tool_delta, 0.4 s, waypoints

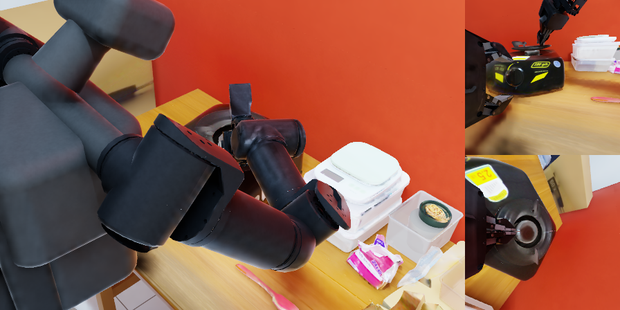R 16 814 1077, -6 65 76, 100 0 8, 2. L -166 891 949, 56 47 68, -30 88 -36, 74. Camera 973, 0 62 79, 100 0 0

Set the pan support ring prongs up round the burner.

R493497507501500500498 L500500500500500500499
